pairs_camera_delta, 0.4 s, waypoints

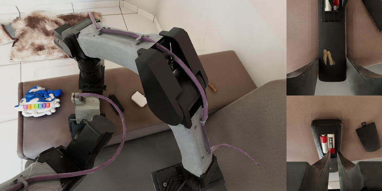R -164 13 583, -13 46 88, 99 -2 15, 12. L -168 108 557, -16 -37 91, 99 0 17, 46. Camera 586, 16 -44 -89

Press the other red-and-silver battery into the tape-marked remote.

R: position x=-3 y=-4 z=-9 rotation rx=+1.2 ry=-0.8 rz=+0.7 grip=-1 | L: position x=+1 y=+2 z=+1 rotation rx=-0.3 ry=+0.5 rz=+0.3 grip=-46
